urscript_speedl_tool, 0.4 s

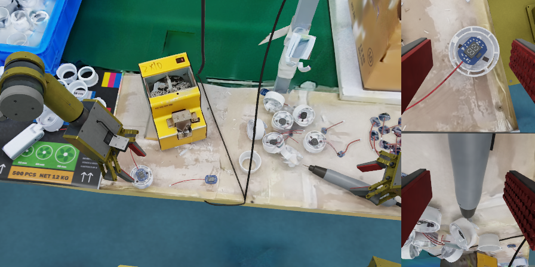R 370 891 327, -46 86 21, -42 0 -91, 55. L -153 871 354, 41 90 -14, -33 1 -95, 60. Camera 947, 0 89 45, 100 0 0

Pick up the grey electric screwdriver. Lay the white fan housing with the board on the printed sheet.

speedl(in_tool([0.013, -0.005, 0.036, 0.01, -0.04, -0.01]), a=5) # right
rq_move(88) # right
speedl(in_tool([-0.011, 0.006, 0.053, -0.13, -0.02, 0.28]), a=5) # left
rq_move(51) # left
